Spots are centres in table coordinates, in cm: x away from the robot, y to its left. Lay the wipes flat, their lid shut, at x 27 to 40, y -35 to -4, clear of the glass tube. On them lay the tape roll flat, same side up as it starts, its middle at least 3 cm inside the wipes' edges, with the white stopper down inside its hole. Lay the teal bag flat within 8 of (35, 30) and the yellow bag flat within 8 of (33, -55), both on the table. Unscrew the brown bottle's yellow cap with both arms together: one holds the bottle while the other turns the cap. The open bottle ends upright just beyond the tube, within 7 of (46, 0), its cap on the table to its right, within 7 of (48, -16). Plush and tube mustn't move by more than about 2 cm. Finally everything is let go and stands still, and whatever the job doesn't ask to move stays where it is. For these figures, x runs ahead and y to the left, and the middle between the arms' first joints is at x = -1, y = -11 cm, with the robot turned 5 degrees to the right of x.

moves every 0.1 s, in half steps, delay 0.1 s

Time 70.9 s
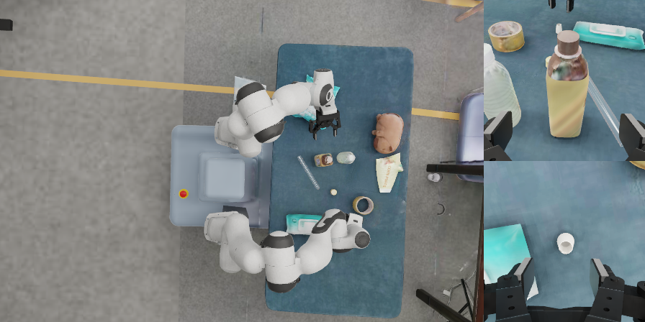C588 R639985170500600499596500471047e548851161 L614958278516553417402500481085e527840295

R512574509
R516586508
R521582508
R524574504
R525552500
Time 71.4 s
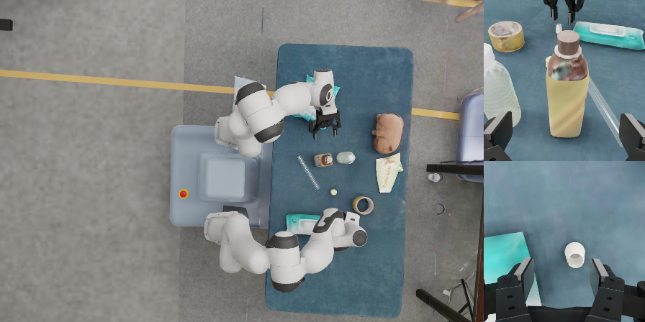C588 R637995171498600500596502471047e552854161 L614958278516553417402500481085e527840295

R527534499
R530520498498498493487
R530514498498498493487
R528514497498498493481
R526514496497498495490
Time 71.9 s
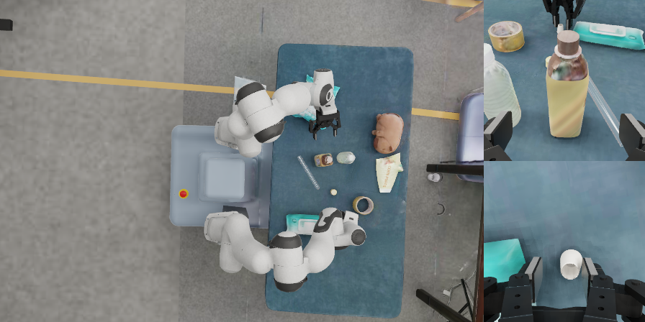C588 R637998171498600501596502471033e555855160 L614958278516553417402500481085e527840295

R524514496497498495484
R524514496497498495493
R524514496497498495486
R524514496499500496491
R524502496499500496491
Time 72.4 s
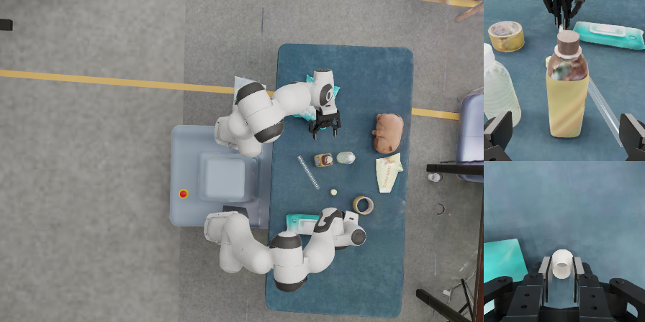C588 R638998171498600501596502472017e555855160 L614958278516553417402500481085e527840295

R521492497499500496491
R519474499
R515458498
R509436498
R502418499
